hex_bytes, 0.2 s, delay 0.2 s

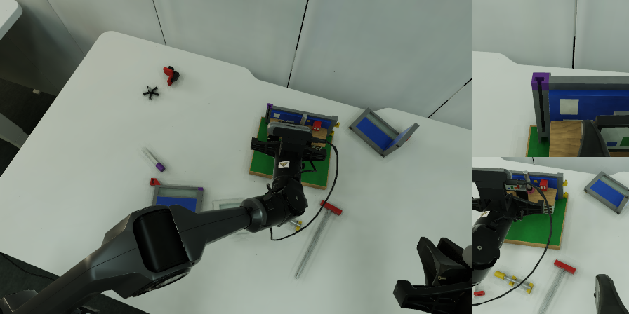R 253 399 46, 0 65 76, 100 4 -3, 20. L 124 629 347, 16 35 92, 99 1 -17, 43. Camera 733, 0 92 40, 100 0 0

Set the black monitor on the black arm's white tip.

800800800800800800CBD7F180380C800800800FFF
